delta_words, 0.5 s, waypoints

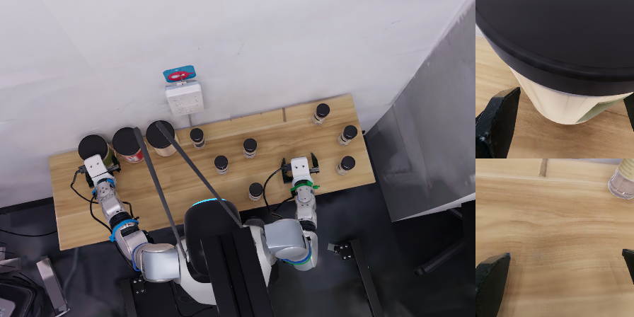R 185 1473 342, -6 48 88, 98 -15 15, 80. L -423 1451 325, -31 58 75, 92 0 38, 72. Camera 1507, 0 97 23, 100 0 0

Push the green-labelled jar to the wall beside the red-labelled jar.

R right 1 up 6 away 1 cw 1 L left 1 up 2 tipaway 0 open 8
